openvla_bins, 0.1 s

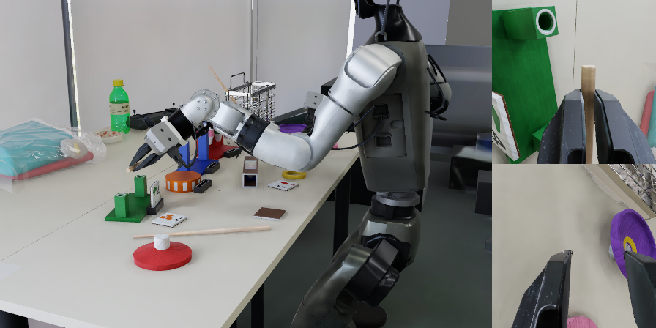R 161 -103 1568, -66 25 71, 17 -87 47, 31. L -206 2 1108, -76 64 14, -65 -76 -1, 7. Camera 400, 0 -96 -27

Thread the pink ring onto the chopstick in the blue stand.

136 131 129 120 134 137 93 128 128 128 128 128 128 0
